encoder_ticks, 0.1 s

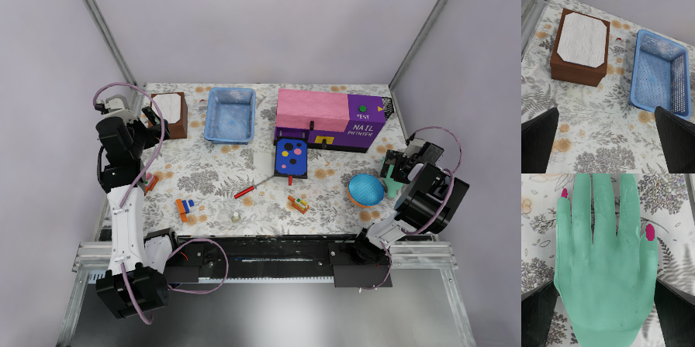R joints -37 90 40 -2 -13 -16, 292 -487 27, 61 -17 -77, -28 -96 0, 87. L joints 14 49 49 -16 10 -16, 315 345 277, 96 7 -28, 16 -94 32, 92. Camera -193 41 940, 47 -2 -88, -1 -100 2
1630,3077,2498,2025,1900,1863,87,2212,2609,2601,1871,2166,1864,92

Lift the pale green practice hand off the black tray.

1630,3077,2498,2026,1899,1863,92,2212,2609,2601,1871,2166,1864,72
